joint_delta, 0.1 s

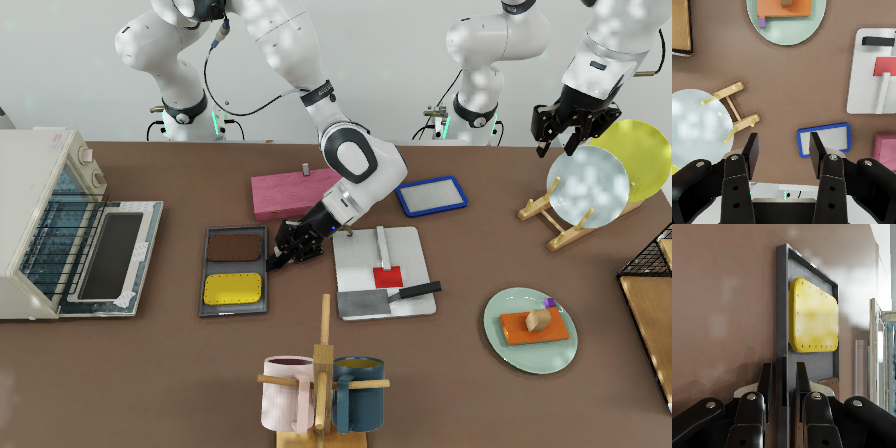R joints 53 35 -6 -102 -53 101 63, 520 -125 26, 42 -74 -52, 4 -56 83, 20. L joints -1 -18 -6 -115 -2 99 -7, 472 385 318, 0 0 -100, 8 -100 0, 50. Camera 1059 -28 894, -59 3 -81, 2 100 3

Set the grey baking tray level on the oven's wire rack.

R499502502505500497501501 L500500500500500500500501
